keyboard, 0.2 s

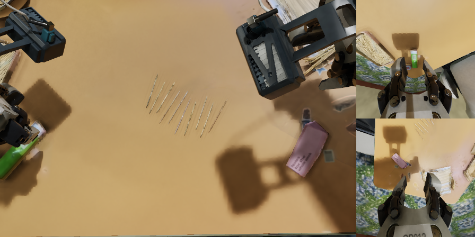R 14 612 202, -39 91 -10, -30 -2 95, 45. L -355 659 166, 0 100 1, 73 1 -68, 41. Camera 714, -22 95 23, 97 22 0

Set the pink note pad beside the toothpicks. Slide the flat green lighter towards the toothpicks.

R> a1 f8 s8 i1 q8 l2 x1 L> r1 x1
